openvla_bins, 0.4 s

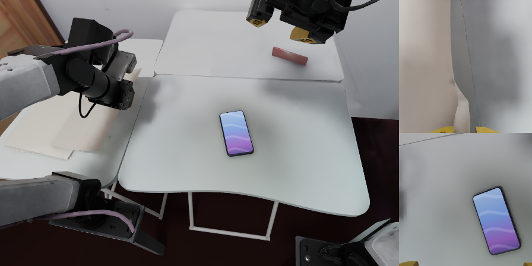R 120 -164 363, -12 2 99, 95 30 11, 52. L -193 -89 607, 9 5 99, 96 26 -10, 9. Camera 554, -8 -53 -84

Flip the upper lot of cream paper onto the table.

128 128 128 128 128 128 139 186 155 149 129 126 130 0
